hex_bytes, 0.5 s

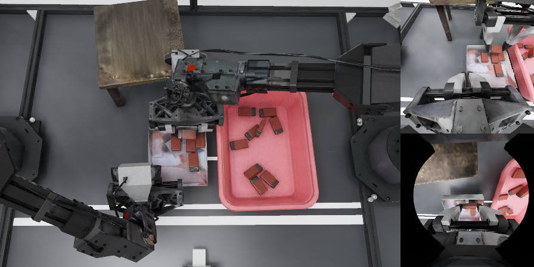R -26 719 222, -1 98 -18, 100 2 4, 43. L -110 741 140, -4 66 75, 100 0 6, 2. Camera 795, 1 96 29, 100 -1 0

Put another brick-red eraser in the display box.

80E8078748008008006557F17FB7FF80D7F2800FFF
